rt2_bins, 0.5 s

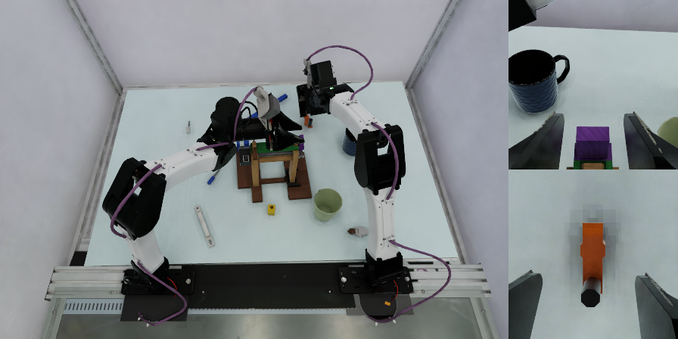R 552 -165 89, 64 13 -76, 19 -98 -1, 56. L 325 -93 269, 7 -100 4, -100 -7 0, 36. Camera -185 7 961, 50 2 -87, 0 -100 -3

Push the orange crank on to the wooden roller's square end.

0 131 128 108 129 129 128 120 128 128 128 128 128 128 147
